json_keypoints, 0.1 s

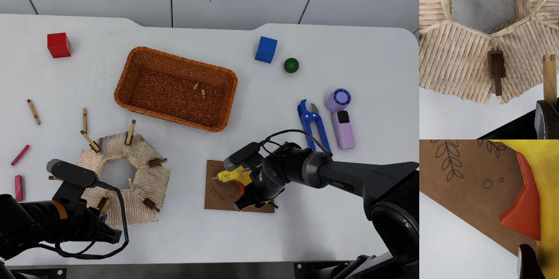R 200 -174 50, -1 1 -100, 55 -83 -1, 29. L 124 160 186, 22 -28 -93, -36 -91 19, 6. Camera 3 7 862, 38 -8 -92, -2 -100 7
{"right": {"points": [200.7, -175.1, 170.1, 186.0, -153.8, 50.4, 213.0, -194.7, 49.9]}, "left": {"points": [97.2, 194.0, 298.1, 119.5, 148.3, 188.6, 128.8, 172.2, 183.6]}}

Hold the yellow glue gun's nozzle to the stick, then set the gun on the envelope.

{"right": {"points": [200.7, -179.0, 164.3, 194.6, -170.7, 44.3, 204.8, -187.9, 44.3]}, "left": {"points": [93.7, 196.5, 288.6, 117.4, 161.1, 176.0, 124.5, 179.6, 173.4]}}
